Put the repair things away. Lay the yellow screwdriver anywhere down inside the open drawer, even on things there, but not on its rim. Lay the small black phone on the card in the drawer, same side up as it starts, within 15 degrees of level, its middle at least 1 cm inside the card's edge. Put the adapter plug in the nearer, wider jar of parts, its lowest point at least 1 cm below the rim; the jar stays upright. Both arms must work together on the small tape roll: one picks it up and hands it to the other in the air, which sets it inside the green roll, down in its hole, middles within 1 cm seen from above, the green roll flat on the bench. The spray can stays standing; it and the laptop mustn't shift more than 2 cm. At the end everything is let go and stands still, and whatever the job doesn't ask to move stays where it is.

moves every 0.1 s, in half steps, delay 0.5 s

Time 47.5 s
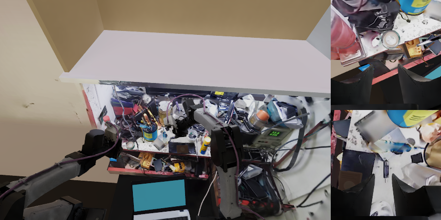C548 R517691375437577499484489598031 L445684351536561571590497457045

R495556505494498499500
R494552507
R494530509
R495516505
R495508503
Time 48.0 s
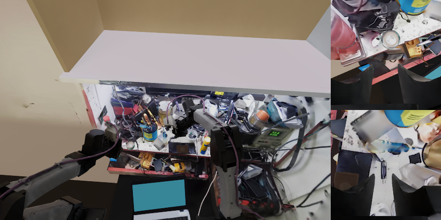C548 R517692377436577500485487598031 L445684351536561571590497457045

R496508501
R496506501
R496504501
R496504501
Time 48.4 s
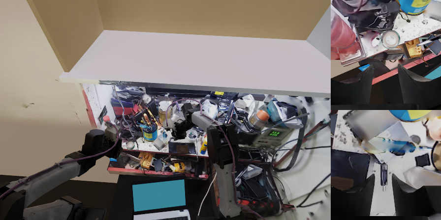C548 R517701378437578498484490598031 L445684351536561571590497457045

R496504501
R496504501
R498504502
R498504502
R498504502
R500504502
R502504502
R502504502
R502504500
R502504500
R502504500
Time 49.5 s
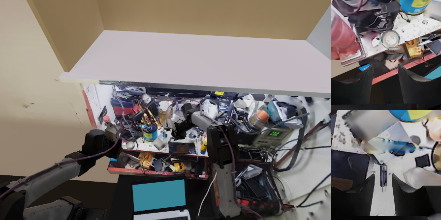C548 R516701378436577498484490598031 L445684351536561571590497457045

R504504501500500498469
R504504501500500498469
R504502501501500496487
R502502500501500496488
R504502501501500496488
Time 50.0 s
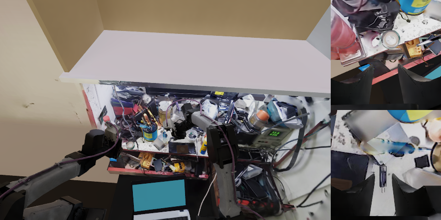C548 R516701378436577498484490598031 L445684351536561571590497457045

R505502503501500496488
R505474503507500497490
R503446503510500500490
R513424497507506497490
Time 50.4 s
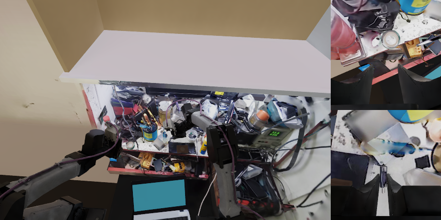C548 R516701378436577497484490598013 L445684351536561571590497457045

R520404492505514495490
R534370505508528491490
R545344518510542492490
R566350518506556489490
R583368515501564486490
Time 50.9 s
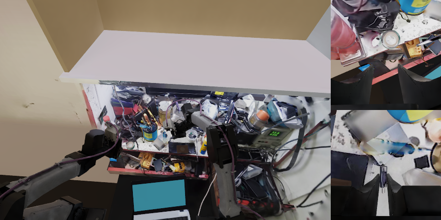C548 R516701378437577497484490598013 L445684351536561571590497457045

R595408494492568482490
R599442478486568479490
R584474479483558482490
R567500482483548484490
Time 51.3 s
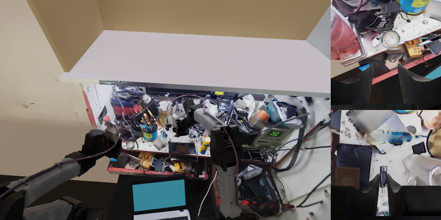C548 R522692378444582504494491599013 L445684351536561571590497457045

R539504488488532491490
R521506490491522496490
R508502490494514501490
R504494491497510503490
